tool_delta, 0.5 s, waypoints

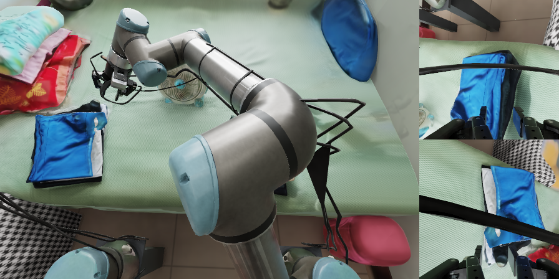R -367 559 479, -56 82 -9, -82 -57 -11, 40. L -804 560 308, 56 82 8, -82 57 -12, 41. Camera 799, 0 88 47, 100 0 0

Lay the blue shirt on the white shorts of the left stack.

R501500497500500500499 L501501495
